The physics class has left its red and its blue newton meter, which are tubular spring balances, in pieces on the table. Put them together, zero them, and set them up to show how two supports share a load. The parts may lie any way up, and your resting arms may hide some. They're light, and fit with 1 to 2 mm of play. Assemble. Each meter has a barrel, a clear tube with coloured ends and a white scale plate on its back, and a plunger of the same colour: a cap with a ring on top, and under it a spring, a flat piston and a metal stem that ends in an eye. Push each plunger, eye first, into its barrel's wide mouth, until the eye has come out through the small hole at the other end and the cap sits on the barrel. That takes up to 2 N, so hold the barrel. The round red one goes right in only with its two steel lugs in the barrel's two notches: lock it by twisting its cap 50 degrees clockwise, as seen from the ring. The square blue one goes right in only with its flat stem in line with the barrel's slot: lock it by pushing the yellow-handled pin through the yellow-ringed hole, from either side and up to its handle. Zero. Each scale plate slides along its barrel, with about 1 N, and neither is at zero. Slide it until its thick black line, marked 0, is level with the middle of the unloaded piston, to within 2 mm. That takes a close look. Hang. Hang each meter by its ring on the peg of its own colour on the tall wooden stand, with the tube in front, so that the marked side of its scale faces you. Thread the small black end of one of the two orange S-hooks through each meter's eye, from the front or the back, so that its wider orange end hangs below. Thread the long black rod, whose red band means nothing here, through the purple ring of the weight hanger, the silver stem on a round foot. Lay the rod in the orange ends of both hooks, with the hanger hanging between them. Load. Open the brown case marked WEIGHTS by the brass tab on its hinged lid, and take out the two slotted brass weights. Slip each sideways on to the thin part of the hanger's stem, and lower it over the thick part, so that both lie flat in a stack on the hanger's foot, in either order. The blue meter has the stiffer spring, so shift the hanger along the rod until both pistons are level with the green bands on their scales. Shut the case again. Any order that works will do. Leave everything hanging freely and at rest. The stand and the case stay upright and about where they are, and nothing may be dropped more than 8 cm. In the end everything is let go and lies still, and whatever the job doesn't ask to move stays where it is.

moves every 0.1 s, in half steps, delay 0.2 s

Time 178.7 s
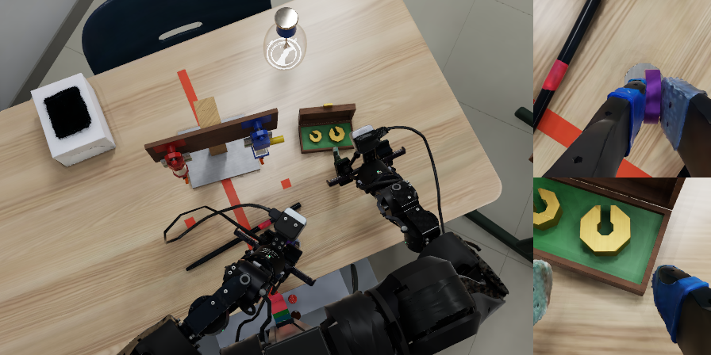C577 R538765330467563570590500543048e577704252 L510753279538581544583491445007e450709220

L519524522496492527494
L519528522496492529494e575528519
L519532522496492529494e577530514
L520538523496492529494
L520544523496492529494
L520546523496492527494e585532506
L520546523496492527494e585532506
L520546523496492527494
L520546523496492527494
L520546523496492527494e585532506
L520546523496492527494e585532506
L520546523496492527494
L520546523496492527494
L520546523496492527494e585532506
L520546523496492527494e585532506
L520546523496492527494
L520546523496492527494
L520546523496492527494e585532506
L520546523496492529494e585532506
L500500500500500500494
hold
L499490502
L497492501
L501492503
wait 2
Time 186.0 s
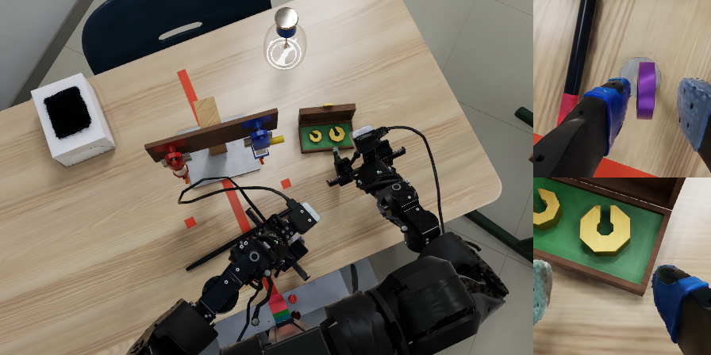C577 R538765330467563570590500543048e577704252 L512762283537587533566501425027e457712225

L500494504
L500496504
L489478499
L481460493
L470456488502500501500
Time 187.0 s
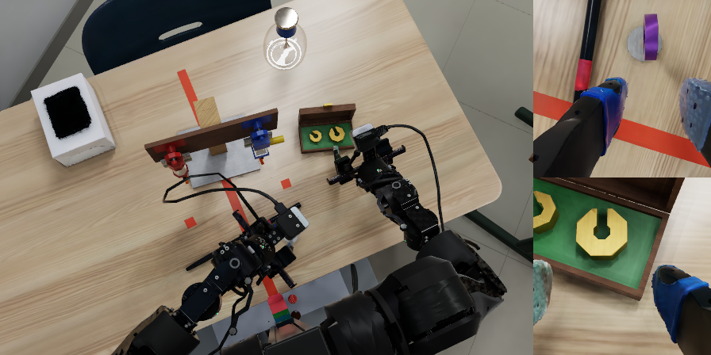C577 R537767333466563570590500544048e575705254 L502755279537588530561501421027e449708222

R489522515 L431528497491508509500
R487520514 L428528498493508510500
R491514509 L451518502497504507500
R494508504 L462516500497502505500
R495506502 L467514500498504504500
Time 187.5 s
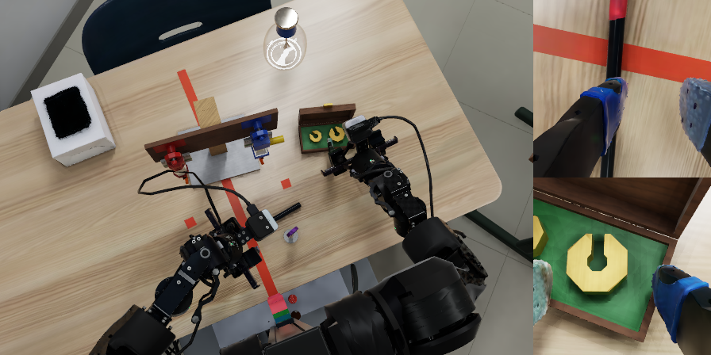C577 R535770337466563570590500544048e570707258 L489761278532592523556501417027e443704221

R495506502 L463516499496502505500
R493506501 L470512499497502505500
R496504500 L476510500498502504500
R495504497 L480508500
R496504498 L480508500498502504500
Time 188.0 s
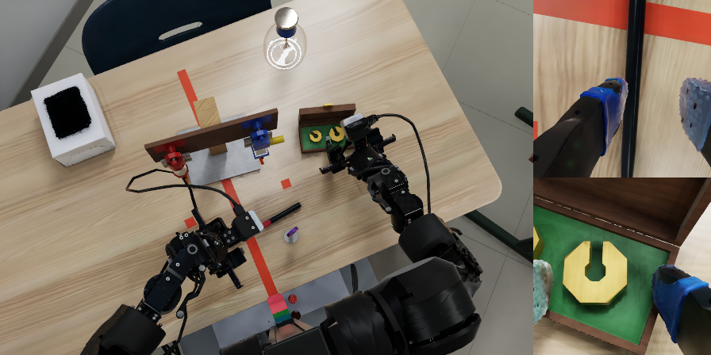C577 R535771338466563570590500544048e569707260 L483764277530593520553501415027e440703221

R495504497 L482508501
R496504500 L482508501498502504500e488488512
R496504500 L483508499e486486511
R496504498500498500469 L486504502
R497504497500498500469 L491500505
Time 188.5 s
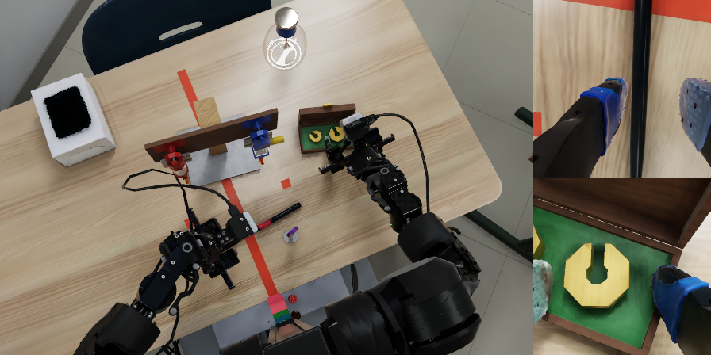C577 R534772338466563570590500545048e568707260 L479766277529594518551500414027e439701222

R497502497500498500481
R499502497498500499487
R499502497498500499487
R499502497500500500487
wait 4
R501476494
R502450490
R500454467502494501490
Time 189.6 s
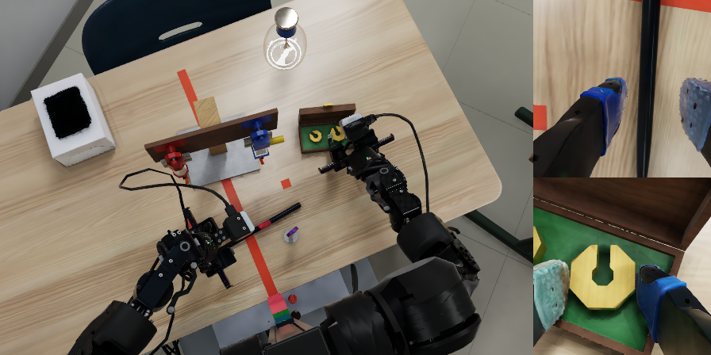C577 R534772338465563569589500545032e569707260 L478766277528594518551501414027e438700223

R505468452505494498490
R500488438501492498490
R496492437500492500490
R496490437502492501490
R498494433504492502490
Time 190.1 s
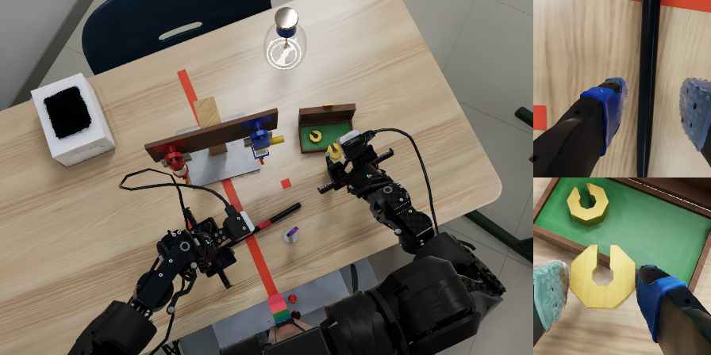C577 R531766325461564566586501551032e577704251 L478766277528594518551501414027e438700223

R498494433504490502490
R497496430503490499490
R496496432501490498490
R489498429500488500490
R483498431502488501490
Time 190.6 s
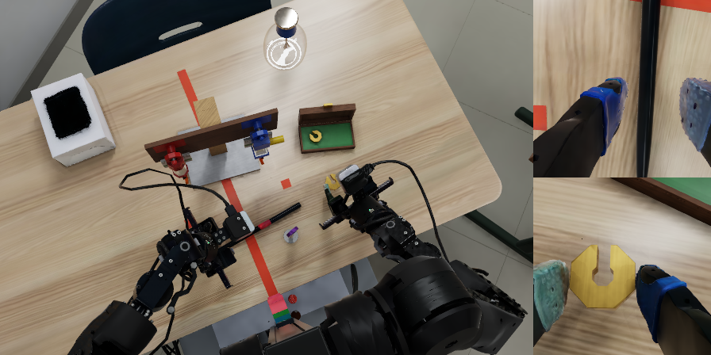C577 R530766308456564563582500557032e582700242 L478766277528594518551501414027e438700223

R479498431500488500490
R471498434499486502490
R463498437501484503490
R463498441501484503490
R479498464499490502490
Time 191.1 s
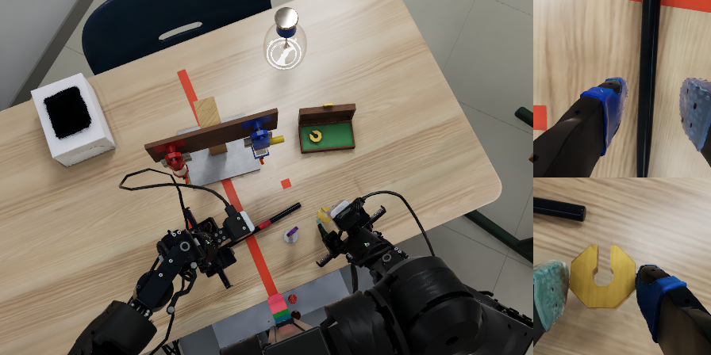C577 R524766290448564557573499568032e584697236 L478766277528594518551501414027e438700223

R481498474502492501490e496500485
R480496476503492499490e493502486
R479498473499494502490
R484498477499494502490
R489500482
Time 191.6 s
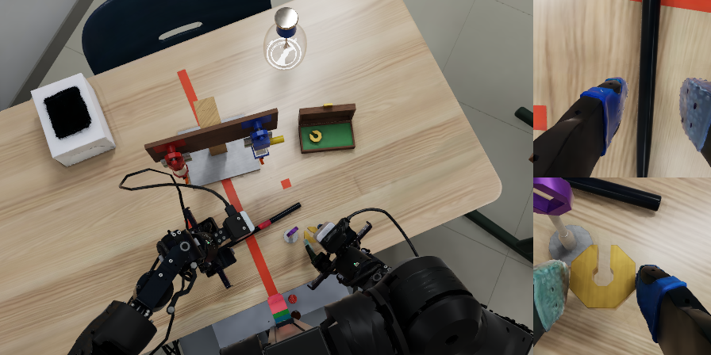C577 R519766282443564553568499574032e583697233 L478766277528594518551501414027e438700223

R491504487500496500490
R490506493
R491506496501496498490
R493502501
R494500508
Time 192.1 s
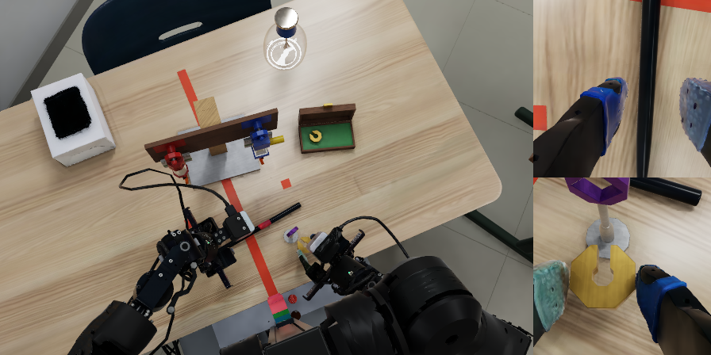C577 R515767277441564549565501576032e582697232 L478766277528594518551501414027e438700223

R492500514
R493500515
R496500509
R502500505
R502500505
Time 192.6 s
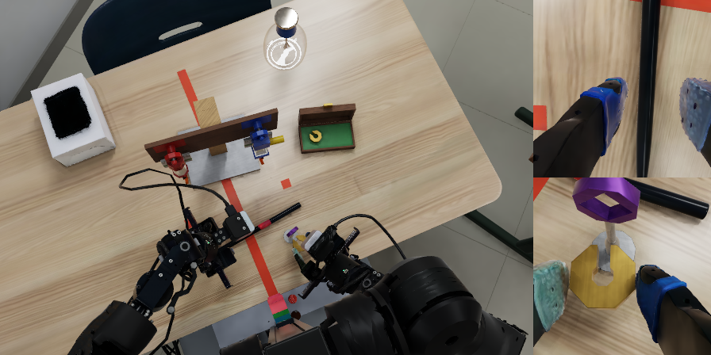C577 R513767278441564549564500577032e581698233 L478766277528594518551501414027e438700223

R501498507
R501498507
R502498505
R503500503
hold
R498498504499500497490
R497498507500502496490
R493494510
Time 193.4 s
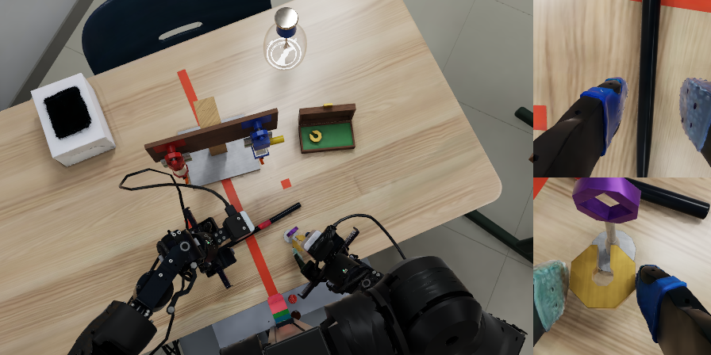C577 R513768278442565549564500577032e581699233 L478766277528594518551501414027e438700223

R493496510501500498490
R492498507
R490496507
R489498506
R489498506
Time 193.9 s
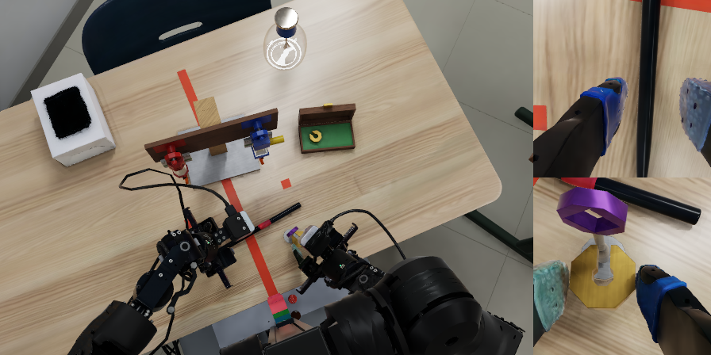C577 R513768280444566549564498576032e580700234 L478766277528594518551501414027e438700223

R486498507
R486500507
R489500504
R491500505
R489502504
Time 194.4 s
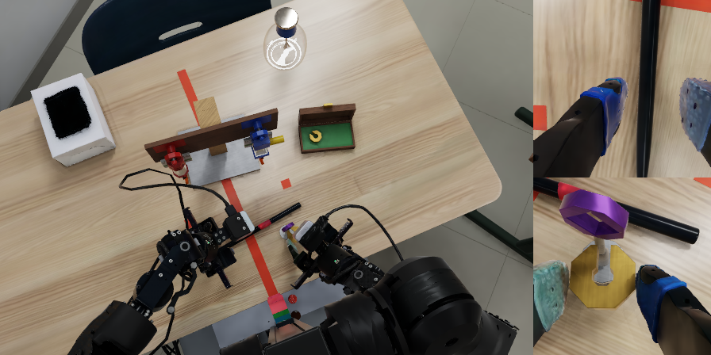C577 R510767283443566550565498576032e579701234 L478766277528594518551501414027e438700223

R489500504
R494500499
hold
hold
hold
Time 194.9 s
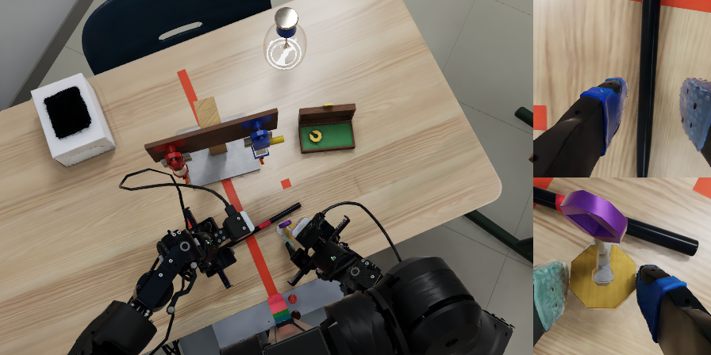C577 R509767284444566550565498576032e578702235 L478766277528594518551501414027e438700223

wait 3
R506500496
R513498491
R512498492
R513498491
R511496494
R514498493
R516498494
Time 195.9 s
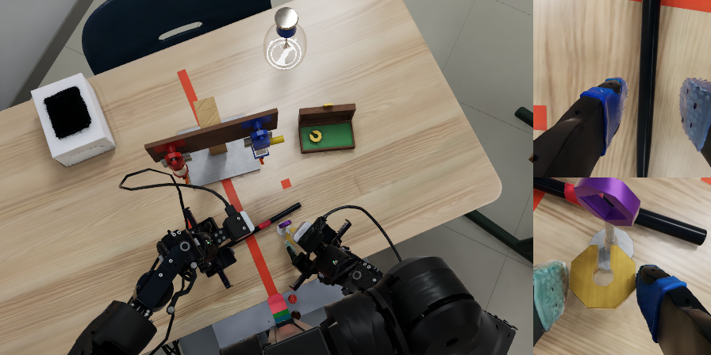C577 R510767281443566549564498577032e579701234 L478766277528594518551501414027e438700223

R516498494
R514498493
R510498498
R506496501
R503496503
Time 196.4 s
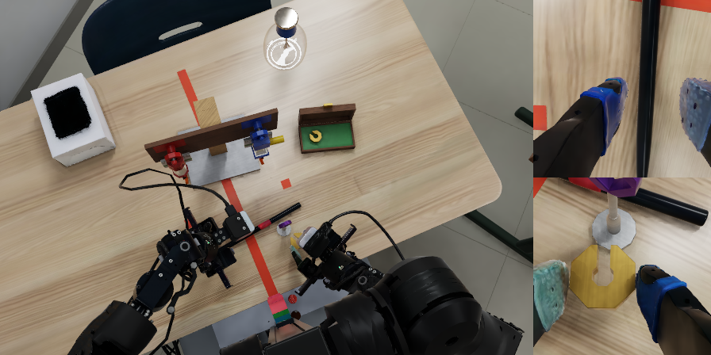C577 R512767279443566549564499577032e580699233 L478766277528594518551501414027e438700223

R504496502
R504498502
R504498502
R504498502
hold
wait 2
